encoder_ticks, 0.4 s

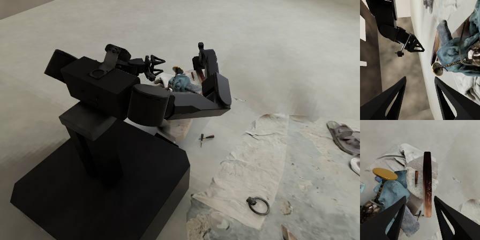R joints -62 19 52 -63 -55 11 63, 636 -71 414, 44 42 -79, 69 -73 0, 59. L joints 38 -39 -50 119 -35 -31 -25, 462 70 466, 81 -55 -19, -9 21 -97, 59. Camera -464 -599 1190, 61 36 -70, 52 -85 1
1345,2262,2636,1327,1418,2178,2768,59,2482,1607,1476,3403,1647,1694,1768,59

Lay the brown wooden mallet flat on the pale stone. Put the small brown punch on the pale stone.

1345,2266,2633,1321,1417,2184,2767,60,2482,1607,1476,3403,1647,1694,1768,60
